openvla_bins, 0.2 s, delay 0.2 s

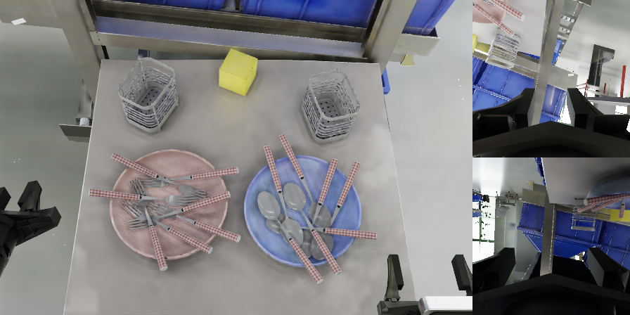R 289 162 752, 2 -79 62, -100 1 5, 84. L -320 54 724, -3 -57 82, -98 19 10, 37. Camera 860, 3 -44 -90

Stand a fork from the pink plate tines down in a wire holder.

128 128 128 128 128 128 255 130 127 140 109 138 106 109
